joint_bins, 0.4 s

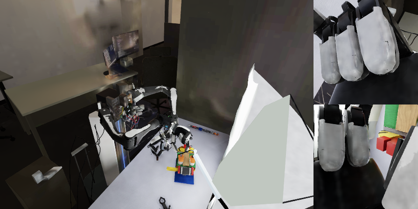R joints -6 -99 57 100 76 135, 480 -32 255, 33 -56 -76, -87 -48 -2, 46, tips 32 110 77, 35 39 82, 22 77 10, 38 76 -3, 52 74 -17. L joints 40 -73 67 107 -64 52, 276 20 35, 8 -9 -99, -78 -63 -1, 4, tips 33 -83 70, 34 -52 72, 21 -71 12, 35 -70 -1, 51 -70 -13. Camera 782 -809 1092, -45 72 -53, 85 53 0

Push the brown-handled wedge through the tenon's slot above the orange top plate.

128 128 128 128 128 128 137 128 128 128 128 128 128 128 128 128 128 128 128 128 128 128 124 124 127 127 137 120 0 128 128 128 128 128 128 128 128 128 128 128 128 128 128 128
